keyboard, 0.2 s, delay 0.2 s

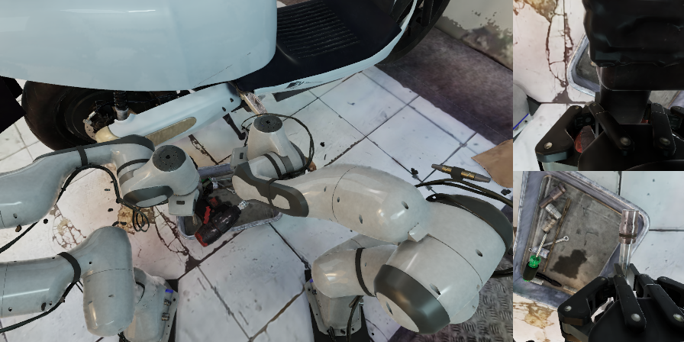R -1 913 453, -8 100 -5, 64 1 -77, 16. L -189 912 410, 2 99 11, 75 -9 66, 57. Camera 1113, 0 86 51, 100 0 0

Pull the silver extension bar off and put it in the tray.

R> d13 w6 e1 x15 L> d8 f2 w5 q3 x41
